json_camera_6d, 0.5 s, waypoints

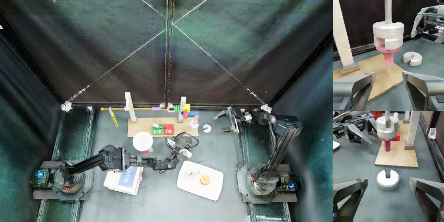R 278 74 1292, -93 26 26, -12 -89 44, 65. L 118 133 1275, 54 -63 56, 83 51 -23, 40. Camera 1242, 2 -45 -89
{"right": {"position": [0.278, 0.074, 1.292], "rotation": [-0.348, -0.377, -0.859, -0.122, -0.890, 0.440], "gripper": 0.065}, "left": {"position": [0.118, 0.133, 1.275], "rotation": [0.144, -0.586, -0.797, 0.827, 0.514, -0.228], "gripper": 0.040}}

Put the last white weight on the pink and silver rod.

{"right": {"position": [0.258, 0.084, 1.308], "rotation": [-0.354, -0.377, -0.856, -0.124, -0.888, 0.443], "gripper": 0.065}, "left": {"position": [0.118, 0.133, 1.275], "rotation": [0.143, -0.583, -0.800, 0.825, 0.516, -0.229], "gripper": 0.040}}
